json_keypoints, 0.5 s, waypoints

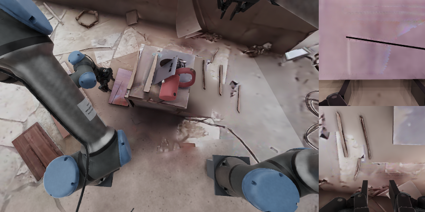R 607 -220 452, 13 -4 -99, 19 98 -1, 30. L 491 383 11, -2 -24 -97, -99 11 -1, 80. Camera 107 4 841, 29 4 -96, 6 -100 -3
{"right": {"points": [590.8, -215.8, 570.7, 602.2, -244.9, 452.2, 611.7, -195.6, 451.6]}, "left": {"points": [493.5, 412.0, 127.1, 441.8, 388.4, 10.1, 541.2, 377.1, 11.3]}}

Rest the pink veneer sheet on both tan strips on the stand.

{"right": {"points": [590.7, -215.9, 570.9, 602.1, -244.8, 452.3, 611.5, -196.0, 451.8]}, "left": {"points": [492.2, 406.4, 126.8, 440.2, 382.8, 9.9, 540.1, 371.4, 11.0]}}
